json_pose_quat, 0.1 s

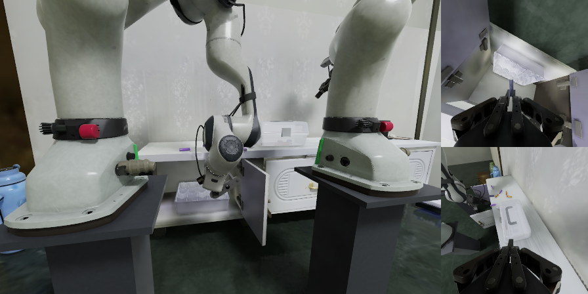R 427 -552 588, 19 59 -79, 95 -31 0, 0. L 328 34 217, 83 9 -56, -32 89 -33, 10. Camera -405 121 498, 96 -19 -19, -19 -98 0
{"right": {"position": [0.427, -0.552, 0.588], "rotation": [0.191, -0.764, -0.556, -0.265], "gripper": 0.000}, "left": {"position": [0.328, 0.034, 0.217], "rotation": [0.466, -0.224, 0.853, -0.072], "gripper": 0.010}}

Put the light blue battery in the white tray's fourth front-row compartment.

{"left": {"position": [0.391, 0.006, 0.177], "rotation": [0.502, -0.061, 0.862, -0.038], "gripper": 0.000}}
